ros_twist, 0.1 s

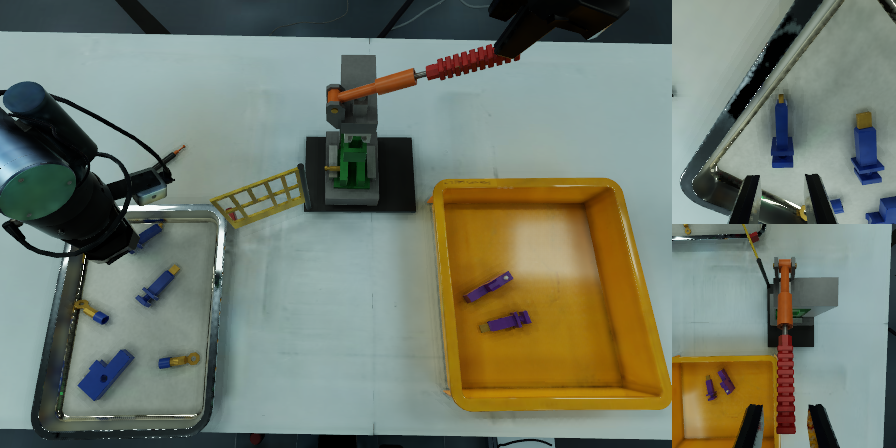R 402 -136 355, -1 30 -95, 100 1 0, 31. L 279 345 65, -7 8 -99, -76 -65 0, 31. Camera 139 14 612, 29 0 -96, 1 -100 1

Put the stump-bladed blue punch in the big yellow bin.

right_twist: {linear: {x: 0.000, y: 0.000, z: 0.000}, angular: {x: 0.00, y: 0.00, z: 0.00}}
right_gripper: {position: 0.032}
left_twist: {linear: {x: -0.006, y: 0.000, z: -0.057}, angular: {x: 0.00, y: 0.00, z: 0.00}}
left_gripper: {position: 0.032}
